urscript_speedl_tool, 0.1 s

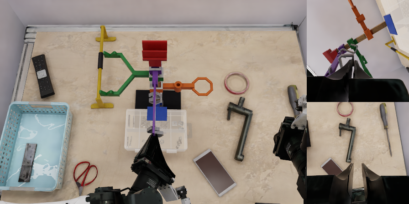R 325 724 213, 11 66 74, 99 0 -14, 17. L -7 722 204, 44 25 86, -50 87 0, 3. Camera 983, -2 92 40, 100 2 0

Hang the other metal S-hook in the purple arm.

speedl(in_tool([0.000, 0.000, 0.000, 0.00, 0.00, 0.00]), a=5) # right
rq_move(206) # right
speedl(in_tool([0.000, -0.002, -0.004, 0.00, 0.00, 0.00]), a=5) # left
rq_move(255) # left
